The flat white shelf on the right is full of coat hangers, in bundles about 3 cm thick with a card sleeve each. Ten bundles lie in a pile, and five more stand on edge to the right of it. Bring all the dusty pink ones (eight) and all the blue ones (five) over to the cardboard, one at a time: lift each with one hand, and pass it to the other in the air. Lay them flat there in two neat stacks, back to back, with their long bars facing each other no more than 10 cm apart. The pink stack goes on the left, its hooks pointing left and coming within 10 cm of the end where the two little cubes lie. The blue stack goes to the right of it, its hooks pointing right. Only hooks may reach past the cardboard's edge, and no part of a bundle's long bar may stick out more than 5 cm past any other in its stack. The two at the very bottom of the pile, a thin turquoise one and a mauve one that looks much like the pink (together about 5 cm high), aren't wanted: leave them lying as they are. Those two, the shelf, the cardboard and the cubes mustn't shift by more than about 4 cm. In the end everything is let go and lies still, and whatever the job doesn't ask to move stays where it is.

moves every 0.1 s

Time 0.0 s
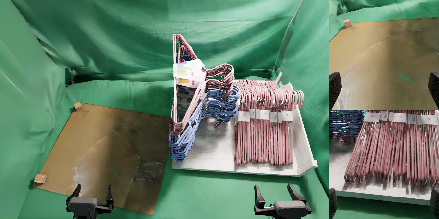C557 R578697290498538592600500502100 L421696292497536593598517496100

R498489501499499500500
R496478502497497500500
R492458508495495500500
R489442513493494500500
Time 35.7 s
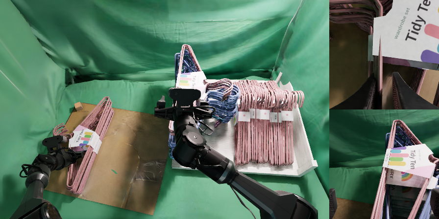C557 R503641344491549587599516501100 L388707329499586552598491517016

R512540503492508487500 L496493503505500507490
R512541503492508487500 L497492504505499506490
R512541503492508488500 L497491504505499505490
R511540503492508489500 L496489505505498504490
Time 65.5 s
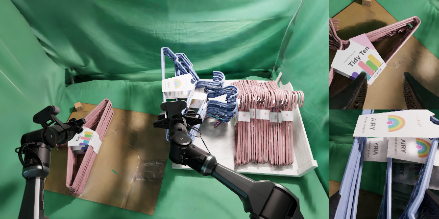C557 R499670353493556583600502506078 L404667339496579561587472542040

R502454499506501502490
R503459499507500503490
R504462499508500504490
R503463499508500504490
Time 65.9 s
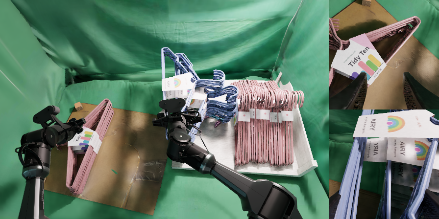C557 R499668353495558581600500506078 L404667339496579561587472542040

R503463499508500504490
R503463499508500504490
R503465499508500504490
R501468499507499504490
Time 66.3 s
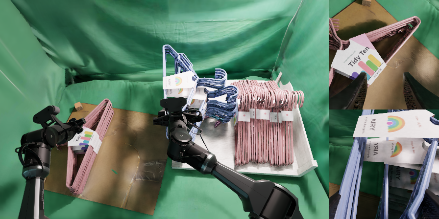C557 R500665353495556583600502505078 L404667339496579561587472542040

R500475499506499503490
R499486500503499502490
R498497500
R498503500
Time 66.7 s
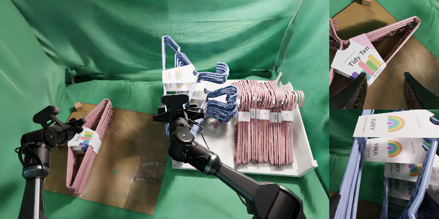C557 R500659353494552585600504505078 L404667339496579561587472542040

R498504500
R498504500
R491496495501498499490 L506493504501498498500
R484488491503497497490 L511487508502496497500
R474481485506495496490 L517481512502494495500
R469478482507494494490 L520482512501493494500
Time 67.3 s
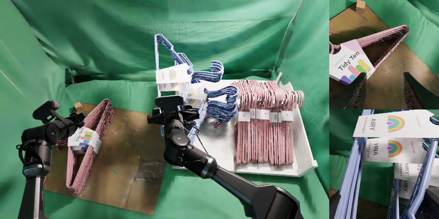C557 R494655350490549587600503510078 L408660342497576565584466543040

R467479481508494492490 L521484512500493493500
R477486487506496493490 L515492508498494495500
R477497488507497492490 L515492508498494495500
R473505487508497490490 L517490510499493495500
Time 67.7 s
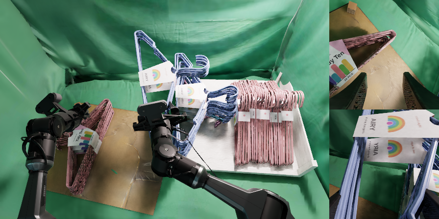C557 R485649345486543589599497517078 L413655346497574567579460547040

R468509485509497489490 L520486512500492494500
R474507488507497492490 L515491508499494496500
R474512488506497492490 L515492508499494496500
R475517489507497491490 L518491509500493496500
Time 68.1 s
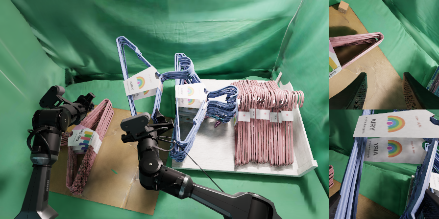C557 R474653340484537592596484523078 L421648350498572569572453551040

R473521488508497489490 L521488511501492495500
R480518491507498491490 L515492508500494496500
R480521489507497491490 L517495509499494496500
R480524489508497490490 L521496512499493496500
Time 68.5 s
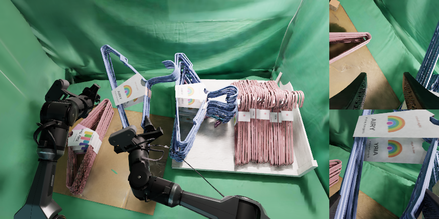C557 R466658336482532593592473527078 L427643353498570572565447554040

R478526489509497489490 L524496514500492495500
R482522491507497491490 L517499511499493496500
R487523492505498492490 L514503510499495498500
R493521495504500494490 L512507510498496499500
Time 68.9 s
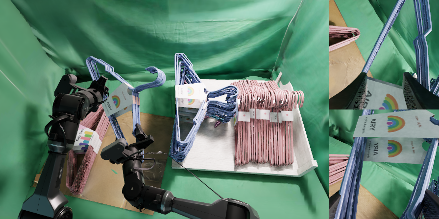C557 R458666332478528593587462532078 L434640357497568573559442556040

R498519497504501495490 L512509510498497500500
R501517499503502496490 L510509508497497500500
R502515500503502496490 L508508507497497500500
R502512500503502497490 L506507505498497501500
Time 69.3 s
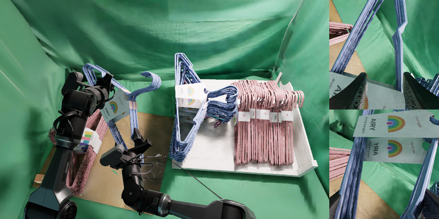C557 R456671331477527593584458533078 L438641360497568573556441558040

R502510500503503497490 L505507504498497501500
R502509500503503498490 L505508504498498501500
R503509500502503498490 L505508504498498501500
R504508500503503498490 L505507504498498501500
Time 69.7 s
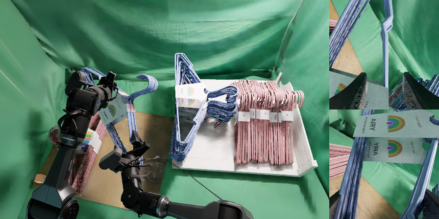C557 R454674330476527593583455534078 L440642361497568573555440558040

R506506501502503498490 L503506503498498501500
R507504502502504499490 L501506502497499502500
R507502503502504500490 L500507501497499502500
R508501503502504500490 L499507500497499502500
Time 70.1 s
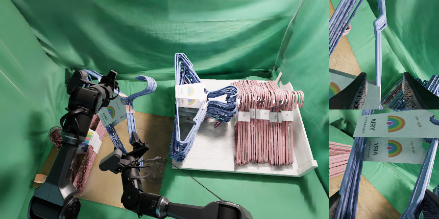C557 R454675330476526593582454534078 L441641362497568573554439559040

R508501503502504500490 L499507500497499502500
R508501503501505500490 L499507500497499502500
R508500503501505500490 L500506500
R507499503501504500490 L500504499
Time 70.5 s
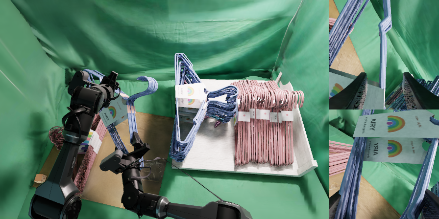C557 R455676330478526594582453532078 L441643362495569572554441560040

R505498502
R502498501
hold
hold
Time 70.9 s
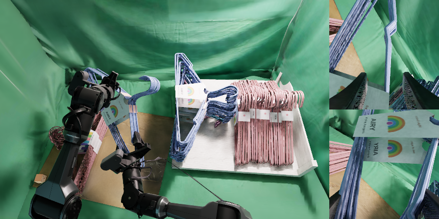C557 R456675331479525595583453531078 L441643362495569572554441560040

hold
hold
hold
hold
hold
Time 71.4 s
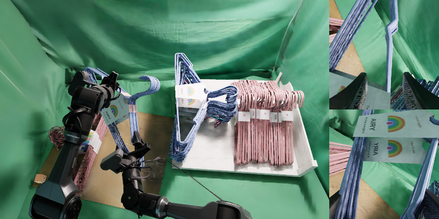C557 R456675331479525595583453531078 L441643362495570572554442561040

hold
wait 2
L500506505
L500513510
L500520517500501500500
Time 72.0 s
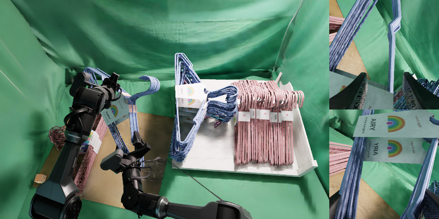C557 R456675331479525595583453531078 L441646363495570571555443561040

L500525523
L500525524
L500522522
L500515517
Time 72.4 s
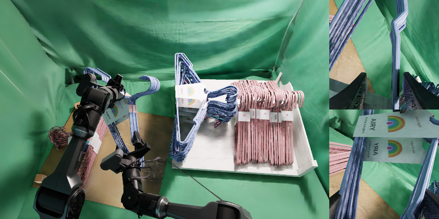C557 R456675331479525595583453531078 L441654368495571570555443561040

L499510513
L500507509
R500498500 L499505507
R500497500 L499504506
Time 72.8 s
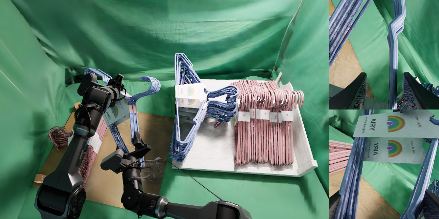C557 R456676331479526594583454531078 L441655370495570571555443561040

R500497500 L499504505
R500498500 L499504505501500499460
R500498500 L499504505501500499460
R500498500 L500502504500500500475
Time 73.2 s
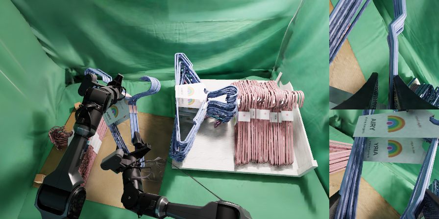C557 R456676331479526594583454531078 L441655371495570571554442560014

R500498500 L500501502500501500487
R500498499 L500501502500501500487
R500498499 L500501501500501500487
R500498499
R500498499
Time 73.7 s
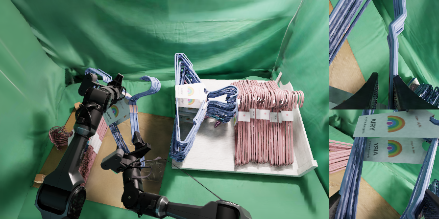C557 R456676331480526594583453531078 L442656371496570572554441560014

R500498499500500500523
R499498498500500500523
R499498498500499500518
R501512501 L499491499
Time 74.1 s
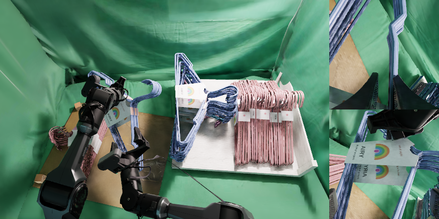C557 R455668330477519595584454529099 L442661372496573568556445562014

R500524502495501497500 L498484499504499499490
R499527502495501497500 L499482499504499499490
R499525502496500497500 L500484499504499499490
R502521493496500497500 L499485498504499499490
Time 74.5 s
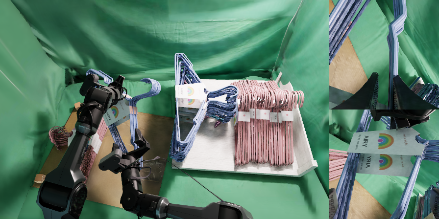C557 R456672330479522595583454530099 L441658372496571570555443561014

R504515484497500498500 L500490498
R506506472 L500495499
R509500463 L500496500
R509480469498501504500 L497504497499502503490
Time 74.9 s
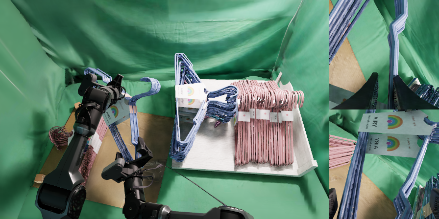C557 R458676322480526594582452531099 L441656371496570571554442561014

R511464478498502508500 L494512494497505506490
R520462494496505511500 L494516488497510511490
R528466505494509512500 L496518486498514515490
R534479515492511512500 L501518486499516517490
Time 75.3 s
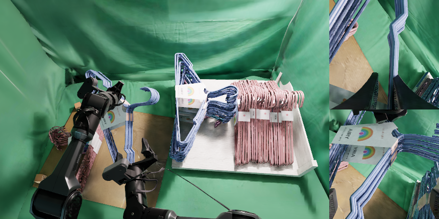C557 R462667319481528594587461529099 L439660367496572569563448557014

R538490523491512511500 L505518487500517517490
R528495518493509508500 L506513492500513513490
R528500519493509507500 L509522493498513512490
R529501520493509507500 L511532492497514513490
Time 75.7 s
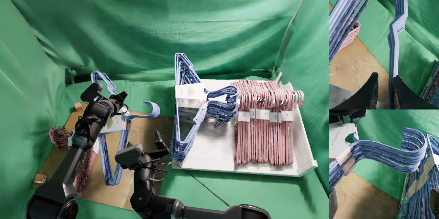C557 R473667326491535593594472520099 L440665363496572569579460546014

R525501516494507506500 L510531492497513511490
R526498517495507507500 L509536492496512510490
R525496516495506508500 L508538492495511509490
R526495517495506509500 L508542491494511510490
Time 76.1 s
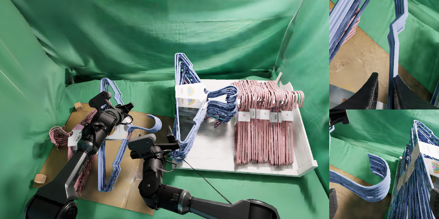C557 R483667332498541591597479512099 L443676359498575566587469538014

R527494518495506509500 L508545489492511510490
R527493517495506509500 L507548488491510509490
R526492516495506509500 L507551488490510509490
R528492517495507509500 L508549489490511511490
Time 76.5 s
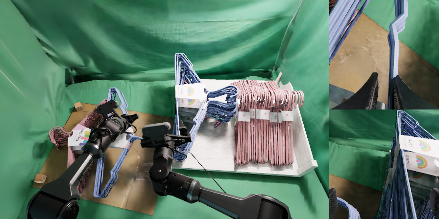C557 R493667338503546589599488503099 L444689356498580560592478533014

R527493516495507509500 L509544491490512512490
R524494514495506509500 L509537492491512512490
R515495509497503507500 L507527494494509510490
R510497506498502506500 L506525495494506508490
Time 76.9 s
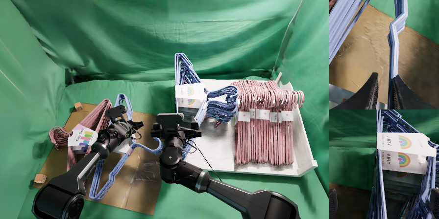C557 R501666342508551586600495494099 L447697354496583556596488525014

R507498505498501505500 L505524495493504506490
R506500504498501505500 L504524495493502505490
R505499504498501505500 L503522495493502505490
R504499503499500504500 L502520495494501505490
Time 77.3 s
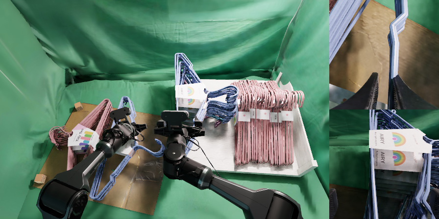C557 R504667343509553584600498491099 L448701354495585553597490524014

R503498503499500504500 L501518495494501505490
R503497503499500504500 L501517495494501505490
R503497503499500504500 L500517495494501505490
R502497502500500504500 L499516495494500505490
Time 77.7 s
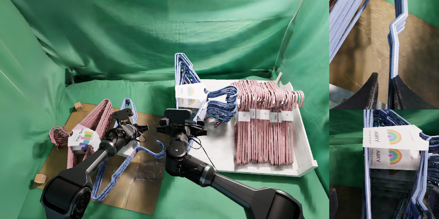C557 R506668344509555583599501488099 L450704353495586550597492523014

R499496501500499503500 L498513495495500505490
R498495500501499503500 L498510495496500505490
R497495500 L497509495496501504490
R497495500 L497509496496501504490
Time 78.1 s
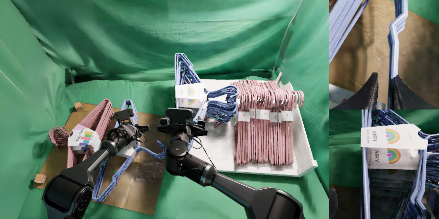C557 R506669344509556582599502487099 L450705353494587550597493524014

R497494500 L496508496496501504490
R498495500 L497507496497501504490
R498496500 L498505497498500503490
R499498500 L499503498
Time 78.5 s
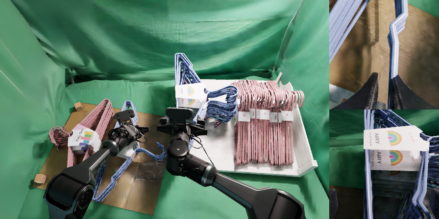C557 R506668344508555583599504489099 L450707352492588548597497523014

hold
hold
hold
R506509507500496499500 L500513500
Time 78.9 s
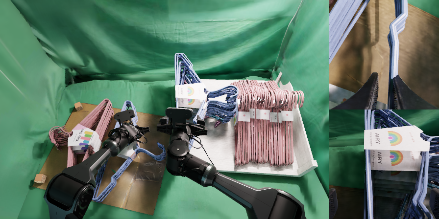C557 R505668344507555583599504489099 L450707352491588548597497523014

R512518514500493499500 L500526500
R512527517500492499500 L499535499
R509530516500492499500 L501538500
R503525511500495499500 L501530500
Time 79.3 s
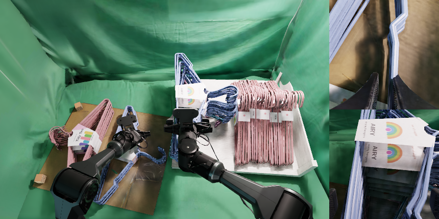C557 R510676349501556583600503497099 L449717352490588546597499524014

R501519507501497500500 L501522501
R500510504 L500512501
R500507502 L499506500
R500505502 L500505499
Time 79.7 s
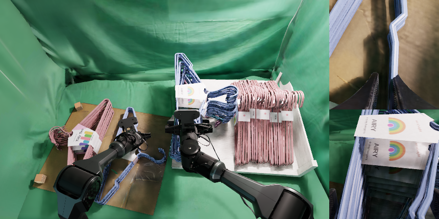C557 R510678350498555584600505499099 L449720352489587547597499523014

R500505501 L500505499
R501505501499500498460 L500505499499500498527
R501505501499500498460 L500505499499501498527
R500505501499500498460 L500505499499500499521
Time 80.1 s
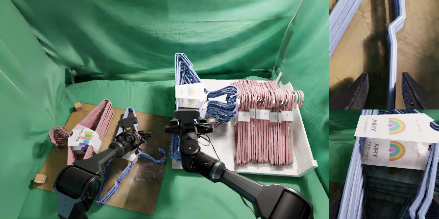C557 R510678350498555584600505499079 L450720353491587548597498522039

R500505501499500498460 L500505498
R500504501499500499460 L499505497
R500504501499500499460 L499505497
R500504501 L499504497
R500504501 L499504497
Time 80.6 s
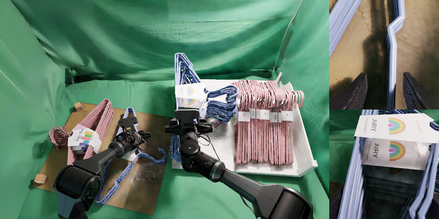C557 R510678350498555584600505499079 L450720353491587548598498522040

R500504500 L499504497
R500503500 L500498495
R500503500 L501492493
R500492500501500500490 L501480490
R500482500502499500490 L503468488
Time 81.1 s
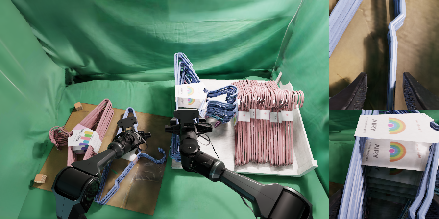C557 R509678351498555583600504499079 L450718351491588547597497524040

R500468500504499500490 L503455495503497497500
R500454499506499500490 L503447503506494495500
R498439498510497500490 L498438509509490492500
R497425498514495500490 L493432510510487492500
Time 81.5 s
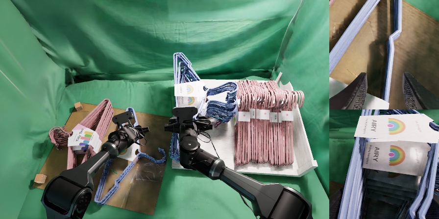C557 R510675351500556583600499501079 L450704351492586550594490531040

R482420493517491499490 L486430508511486492500
R483429492515493501490 L487450505508490495500
R471429487517491500490 L484451504508490494500
R467440485516491499490 L483453503507490494500
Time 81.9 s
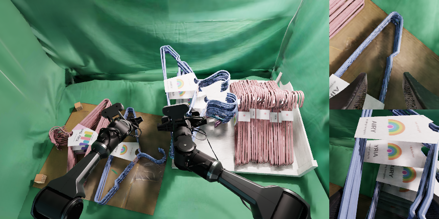C557 R502666350495550586599492510078 L446689353491583555589482542040

R462450483515492498490 L482448502508490494500
R461458483514492498490 L482448501508490494500
R461464482514493498490 L482450499508491494500
R463465482514494497490 L482450498508491494500
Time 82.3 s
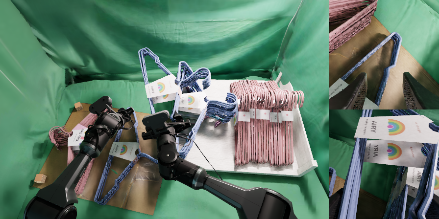C557 R488666345490546588596482520078 L441676353490579560583473549040

R465464482515495498490 L483450498508491494500
R467465482515494498490 L484449498509491494500
R467467481516494498490 L485449498509490493500
R468468481516494498490 L486449497509491492500
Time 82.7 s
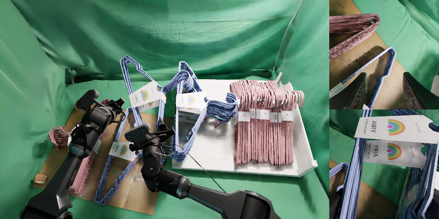C557 R475671341488542590592470526078 L436663354489575565575464555040

R470471481516495498490 L491451500508491491500
R471474481515495499490 L495453502508491490500
R475474483514496500490 L498457504507492490500
R484467487513497503490 L499470503505494493500
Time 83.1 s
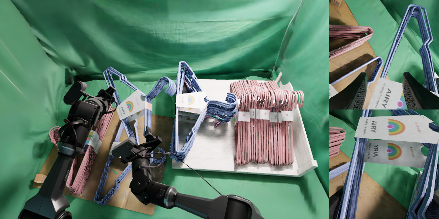C557 R465678336485538591586459531078 L434650355489572569566453559040

R488463489512498505490 L505481507503496493500
R490460491512499506490 L509487510502497494500
R491460492512499507490 L511488511502498494500
R492459492511499507490 L510488509503499495500
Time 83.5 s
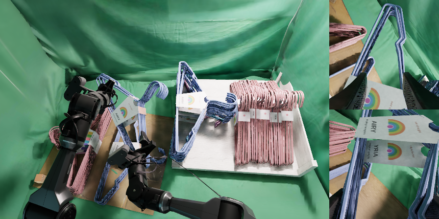C557 R460683333483536592581452534078 L436647359491571570559448561040

R493458492510500508490 L510488506503499496500
R495456493510500509490 L509488505503500496500
R496454494510500509490 L508489505502500497500
R497453495510501509490 L508489504502500497500
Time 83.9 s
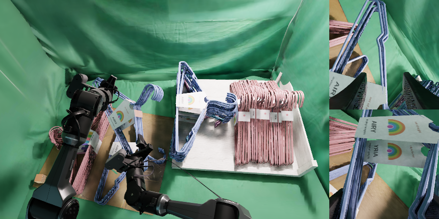C557 R458685332481535592579450535078 L438646361493570571556444561040

R497454495510501509490 L508490504502500497500
R497454495510501509490 L508490503502500497500
R499452496509501510490 L506490502
R501449497509501511490 L504491500
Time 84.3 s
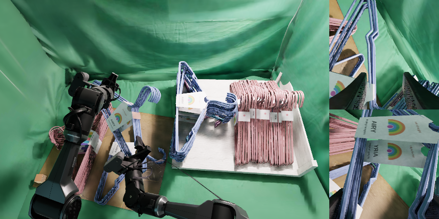C557 R456687331481534592578448535078 L440645363494570571554443561040

R502447498509502511490 L503492498
R503447498508502511490 L503492498
R503447498508502511490 L503492498
R503448498508502511490 L503492498
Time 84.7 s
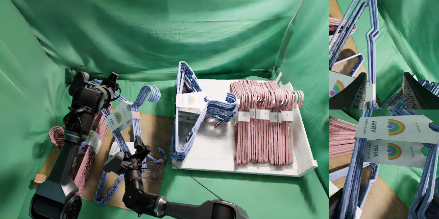C557 R456685331480532593579449534078 L440645362494570571554443561040

R503453498507502510490 L502493498
R503463498506501508490 L501495499
R502480499503500504490 L500496499
R501496500 L500497499
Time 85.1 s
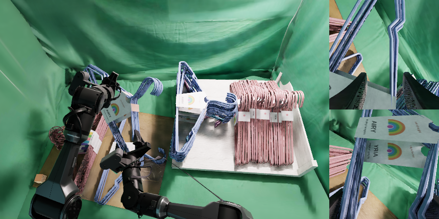C557 R456672331479524595583454530078 L441644362495570571554442561040

R499506500 L499498499
R499508500
R499508500
R499507500
